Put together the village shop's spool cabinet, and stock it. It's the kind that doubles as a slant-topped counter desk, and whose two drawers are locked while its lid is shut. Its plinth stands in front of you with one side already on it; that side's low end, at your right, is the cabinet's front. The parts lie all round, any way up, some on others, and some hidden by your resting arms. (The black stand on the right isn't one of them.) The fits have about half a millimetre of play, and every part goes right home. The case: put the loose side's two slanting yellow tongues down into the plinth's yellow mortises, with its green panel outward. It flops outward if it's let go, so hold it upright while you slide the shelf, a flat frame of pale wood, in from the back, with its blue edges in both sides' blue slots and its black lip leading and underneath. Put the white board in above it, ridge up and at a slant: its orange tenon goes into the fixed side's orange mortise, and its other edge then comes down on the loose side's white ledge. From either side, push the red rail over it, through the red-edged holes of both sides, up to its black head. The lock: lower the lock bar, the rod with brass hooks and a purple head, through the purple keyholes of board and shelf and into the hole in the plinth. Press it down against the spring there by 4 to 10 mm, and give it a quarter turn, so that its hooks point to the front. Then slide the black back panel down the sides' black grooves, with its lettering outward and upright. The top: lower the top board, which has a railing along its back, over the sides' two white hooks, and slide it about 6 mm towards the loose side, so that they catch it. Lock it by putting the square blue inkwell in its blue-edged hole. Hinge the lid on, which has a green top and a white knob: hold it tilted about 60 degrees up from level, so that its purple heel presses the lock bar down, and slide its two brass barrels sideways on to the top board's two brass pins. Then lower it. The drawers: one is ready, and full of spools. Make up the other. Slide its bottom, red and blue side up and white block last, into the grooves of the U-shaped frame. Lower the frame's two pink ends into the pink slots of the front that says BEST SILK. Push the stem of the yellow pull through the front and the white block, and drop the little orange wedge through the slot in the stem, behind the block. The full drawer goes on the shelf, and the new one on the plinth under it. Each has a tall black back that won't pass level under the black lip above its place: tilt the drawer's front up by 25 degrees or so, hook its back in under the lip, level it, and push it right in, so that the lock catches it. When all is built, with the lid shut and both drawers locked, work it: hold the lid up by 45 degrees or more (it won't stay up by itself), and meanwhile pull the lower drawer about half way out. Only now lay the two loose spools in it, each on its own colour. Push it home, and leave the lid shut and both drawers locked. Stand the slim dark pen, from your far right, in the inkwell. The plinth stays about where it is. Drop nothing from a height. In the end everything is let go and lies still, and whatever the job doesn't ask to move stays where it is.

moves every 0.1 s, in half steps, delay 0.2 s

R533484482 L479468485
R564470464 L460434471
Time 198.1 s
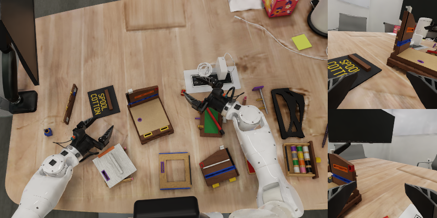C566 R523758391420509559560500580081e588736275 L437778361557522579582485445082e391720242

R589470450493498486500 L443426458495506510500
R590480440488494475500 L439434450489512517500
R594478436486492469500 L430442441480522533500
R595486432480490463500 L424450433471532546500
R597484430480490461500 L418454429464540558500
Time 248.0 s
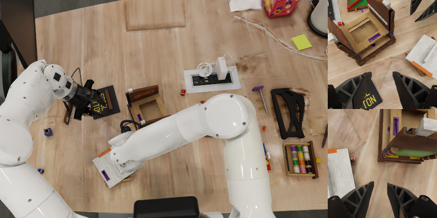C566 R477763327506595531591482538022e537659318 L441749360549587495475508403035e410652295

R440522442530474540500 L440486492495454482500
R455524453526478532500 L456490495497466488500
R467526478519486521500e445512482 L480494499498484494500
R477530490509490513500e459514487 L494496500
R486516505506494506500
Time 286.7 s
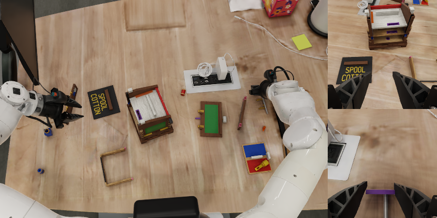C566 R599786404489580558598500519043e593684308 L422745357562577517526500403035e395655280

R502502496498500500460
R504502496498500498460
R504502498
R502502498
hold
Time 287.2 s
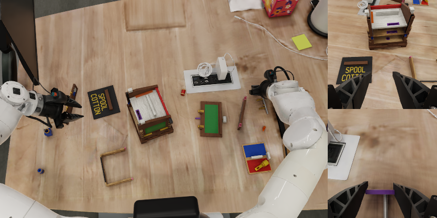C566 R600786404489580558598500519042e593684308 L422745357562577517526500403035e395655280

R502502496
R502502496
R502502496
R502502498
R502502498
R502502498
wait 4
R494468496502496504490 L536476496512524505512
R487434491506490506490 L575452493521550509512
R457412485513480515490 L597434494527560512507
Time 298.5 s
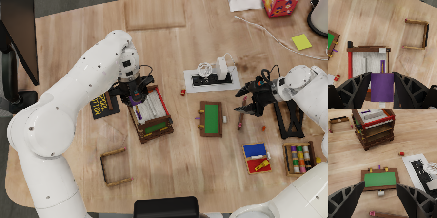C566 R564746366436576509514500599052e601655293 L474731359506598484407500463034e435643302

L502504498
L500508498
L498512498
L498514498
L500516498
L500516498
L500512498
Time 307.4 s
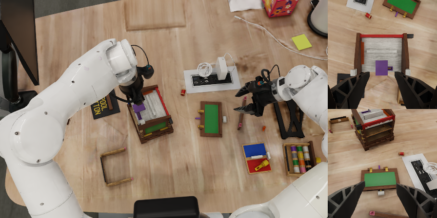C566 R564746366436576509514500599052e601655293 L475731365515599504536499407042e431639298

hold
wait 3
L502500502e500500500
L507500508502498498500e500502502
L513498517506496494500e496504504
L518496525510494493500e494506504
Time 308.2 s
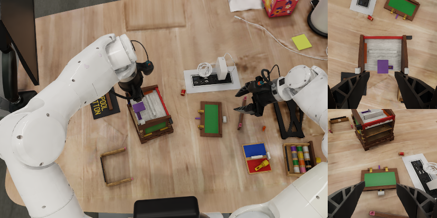C566 R564746366436576509514500599052e601655293 L476726366515599506537500407042e433636296

L524494532511492491500e492510505
L528494538513490489500e491514509
L527490548515486485500e489516509
L527486552515484485500e489518509
L527482556517480485500e489520511
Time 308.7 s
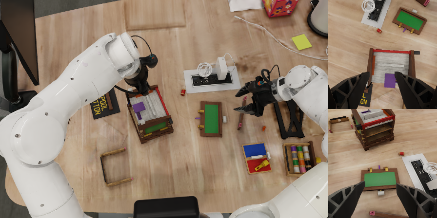C566 R564746366436576509514500599052e601655293 L482724374522596517543506410042e432638297

L524480558517478483500e487520511
L516478559515474481500e485522511
L506478561515470483500e485524511
L498478558513468485500e485526511
L490478556511466483500e483528513
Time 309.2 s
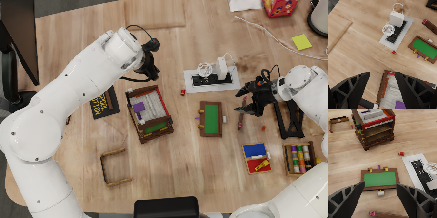C566 R564746366436576509514500599052e601655293 L488718390530588537561512422042e430643300

L480480555509464485500e483530511
L469484550505462486500e483530511
L461490542501462486500e483530511
L450496535499460488500e481532509
L442502526497458490500e482532507
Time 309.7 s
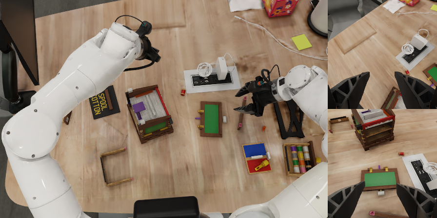C566 R564746366436576509514500599052e601655293 L485712404526580554584508447042e427649303

L437508518493460490500e482532507
L433514510489460491500e482532507
L430520502486460493500e484532505
L433526490484464495500e484530505
L431528484482468495500e484530503
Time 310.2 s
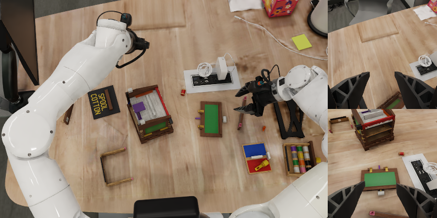C566 R564746366436576509514500599052e601655293 L470712409512581557598499481042e423656304

L433528478480470497500e484530503
L434530472478470497500e486530503
L442530466478474497500e486528501
L442530464478478499500e486526499
L448528463478480499500e488524499
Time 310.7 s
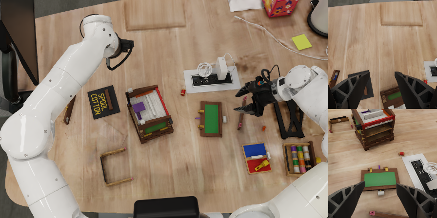C566 R564746366436576509514500599052e601655293 L454718403500590544599495509042e419663305

L452524463480482499500e488522499
L458522465480486499500e490520499
L462520468482488499500e490518499
L466518470484490499500e490516497
L472514474488494499500e490514497
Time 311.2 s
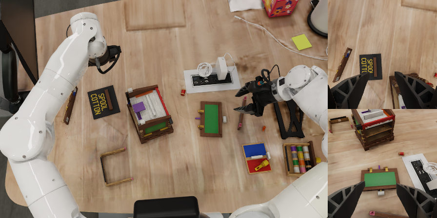C566 R564746366436576509514500599052e601655293 L443723394495596527597498525042e417668305

L475510480490494499500e492512497
L483508485492496499500e496508500
L489506491e498506500
L492504496e498504500
L494502498
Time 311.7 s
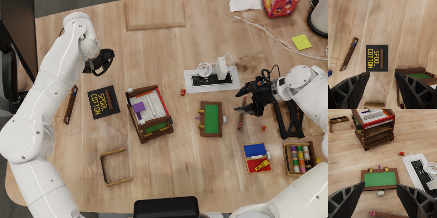C566 R564746366436576509514500599052e601655293 L438726388495598517595500530042e415671305

L496502498
hold
hold
hold
hold
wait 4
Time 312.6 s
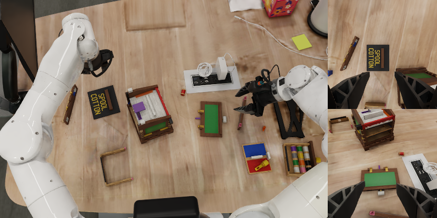C566 R564746366436576509514500599052e601655293 L438726388495598517595500530042e414672304

L501538478500500500487
L503576454500500500487
L498598462500510504493
L491598481502520506500e479512485
L497574492507548516500e481496485
L492540497514570529500
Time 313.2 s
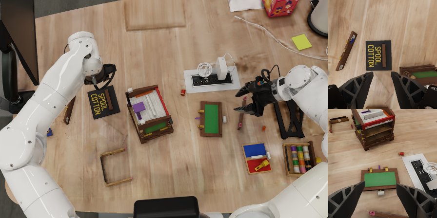C566 R564746366436576509514500599052e601655293 L438740383494598519597501525030e408676301

L502528500516578531500
L502538496514576533500
L501544492512574539500e483490483
L499542492511574543500
L500530500509572545500
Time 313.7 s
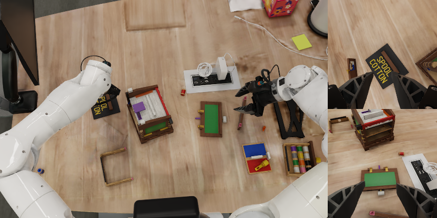C566 R564746366436576509514500599052e601655293 L437752384485591539589529465030e403678297

L500534500507574549500e514454505
L500538500503574554500e535432520
L504524506500572556500
L509522513496574556500
L507530508490572556500
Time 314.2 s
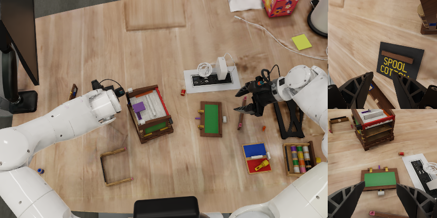C566 R564746366436576509514500599052e601655293 L436762383479580556530560426030e406669297

L505530510486572555500e596444540
L503528514482572557500e606452541
L502520524478574557500
L504524526475572552500
L500518526475562543500
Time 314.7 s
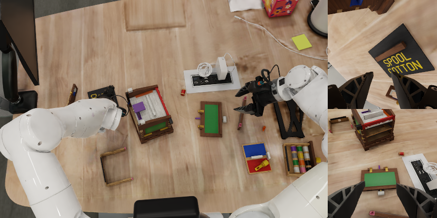C566 R564746366436576509514500599052e601655293 L436772385481578560451545426030e424658306

L503516522476554533500
L501510522480544527500
L499510520483538523500e545510511
L499508516485532517500
L501506516487528513500
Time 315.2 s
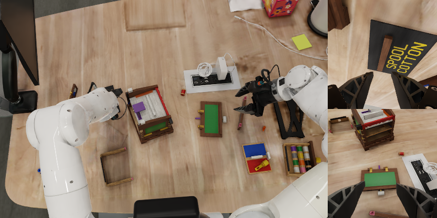C566 R564746366436576509514500599052e601655293 L436777390484584551411510456030e439658310

L501502510494516508500
L500500506
hold
hold
hold
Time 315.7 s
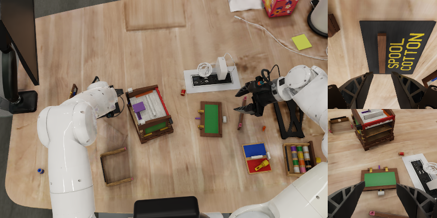C566 R564746366436576509514500599052e601655293 L436778392486587547405501470030e443660311

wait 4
L497522516
L492544530
L492554526
L493552520
L495540514
L495532510
L498518504500500500469
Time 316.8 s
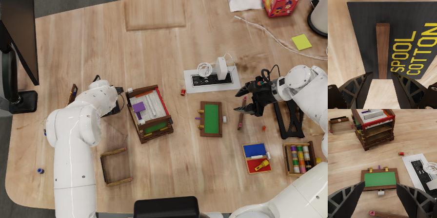C566 R564746366436576509514500599052e601655293 L435787398486587548405500470030e444671314

L500508500500500500469
L500502498500500500483
L500500498500500500487
L500500498500500500487
L500500498500500500487
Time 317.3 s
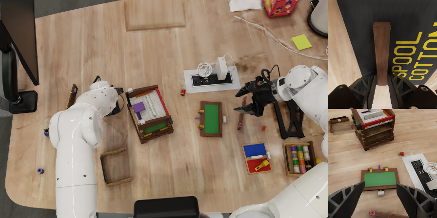C566 R564746366436576509514500599052e601655293 L434790399485586548405500470014e443674315

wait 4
L502466496501502490490
L506430494501506478490
L509402491505512456490
L517398481508516438490
L514398467506510430490
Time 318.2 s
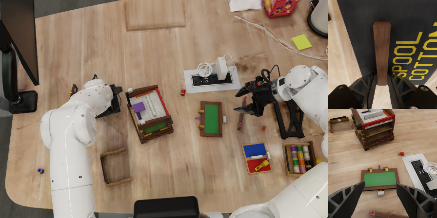C566 R564746366436576509514500599052e601655293 L437782398499587549404512476014e439668312

L519400461505506428490
L525396457507500426490
L527396454507494426490e423482449
L533396450511488429490e429482443
L533396450514482433490
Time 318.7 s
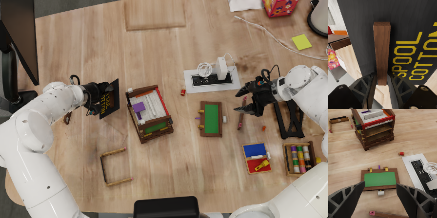C566 R564746366436576509514500599052e601655293 L446757388554567551428569486014e417656301

L537396448520476435490
L539394448526472438490
L543408449528472446490
L543420451527472452490
L534466468516484469490
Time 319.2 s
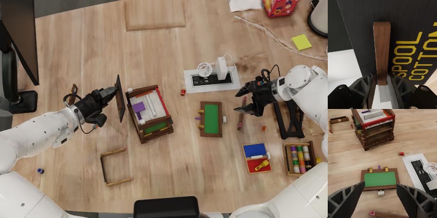C566 R564746366436576509514500599052e601655293 L457731375569519570479598495014e401655288

L523512485505492484490
L510518497502496494490
L504512498
hold
hold
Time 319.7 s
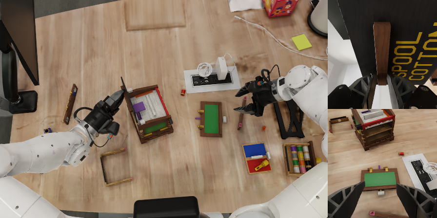C566 R564746366436576509514500599052e601655293 L464726370563497578498600505014e396662286

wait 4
L502502500
L506506500
L506510500
L504510500
L502512500
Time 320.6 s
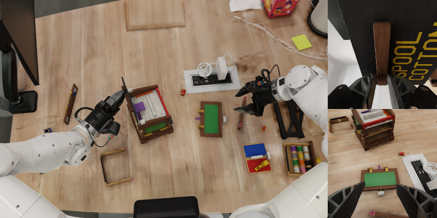C566 R564746366436576509514500599052e601655293 L464726370563497578498600505014e397663286

L500512500
L500512498498500500490
L500510496
L500510498496500500490
L500510500
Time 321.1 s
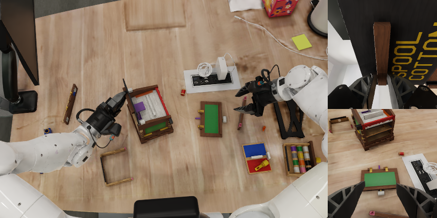C566 R564746366436576509514500599052e601655293 L465729370563497578498600505014e397664288

L498512502494500500490
L498512504494500498490
L498512506
L498512504496500500490
L498508502
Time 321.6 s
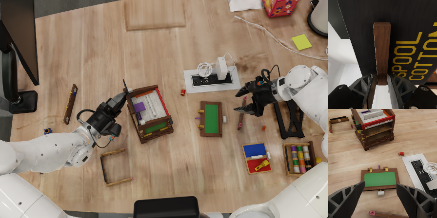C566 R564746366436576509514500599052e601655293 L465731370563499578499600502014e397665288

L498504502
hold
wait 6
L500516500
L500530500
L500538498
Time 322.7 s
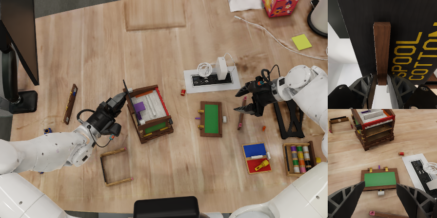C566 R564746366436576509514500599052e601655293 L464732371563500578500600500014e398666289

L500540498
L500540498
L502540498e522522527
L502540500e526520530
L502544500
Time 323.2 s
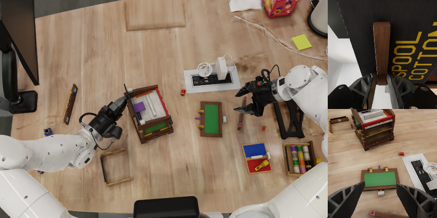C566 R564746366436576509514500599052e601655293 L464741371563500578500600500014e400672293

L502540498
L500538498
L502534498
L502532498e521520517
L502526498e521514517
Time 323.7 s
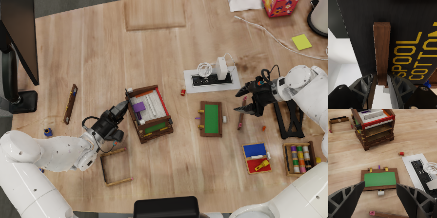C566 R564746366436576509514500599052e601655293 L464750371563500578499600500014e404678298

L502526498
L502524498
L502524498498500502490
L502522498
L500520500
